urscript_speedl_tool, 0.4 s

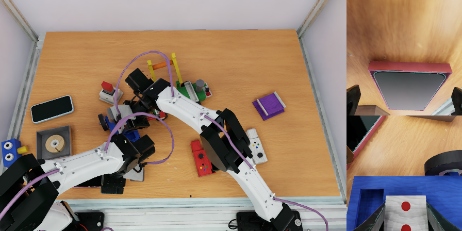R -169 808 306, -66 69 -31, -42 0 91, 36. L -202 833 152, -39 92 1, 1 1 -100, 92. Camera 863, 1 92 40, 100 -1 0

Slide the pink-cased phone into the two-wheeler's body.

speedl(in_tool([0.000, 0.000, 0.000, 0.00, 0.00, 0.00]), a=5) # right
rq_move(187) # right
speedl(in_tool([0.006, -0.001, 0.013, 0.00, 0.00, 0.00]), a=5) # left
rq_move(1) # left
